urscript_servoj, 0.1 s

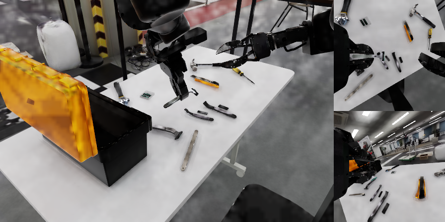R joints 37 -29 14 -123 -117 5 -7, 323 -92 201, 77 53 -36, -45 5 -89, 33. L joints -63 36 -97 -95 7 29 -49, 382 52 100, -9 -31 -95, -92 39 -4, 13. Camera -36 663 544, 51 -65 -57, -79 -62 0
servoj([0.6487, -0.5063, 0.2436, -2.1476, -2.0425, 0.0869, -0.1271]) # right
rq_move(174) # right
servoj([-1.0968, 0.6209, -1.6915, -1.6530, 0.1233, 0.5035, -0.8473]) # left
rq_move(223) # left

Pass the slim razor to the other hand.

rq_move(172) # right
servoj([-0.9563, 0.6501, -1.4370, -1.6798, 0.3914, 0.7460, -0.7659]) # left
rq_move(255) # left
